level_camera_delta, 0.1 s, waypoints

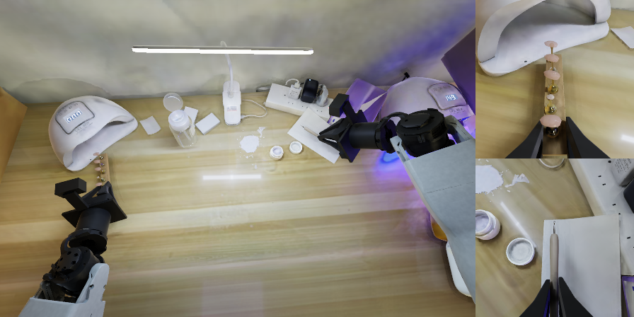R 223 501 269, -50 77 39, 61 -1 79, 8. L -326 530 140, -26 48 84, 96 0 29, 19. Camera 559, 0 92 38, 100 -1 0

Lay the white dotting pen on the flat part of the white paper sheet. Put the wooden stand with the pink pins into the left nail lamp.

R501508502501500500492 L494499500500499500494
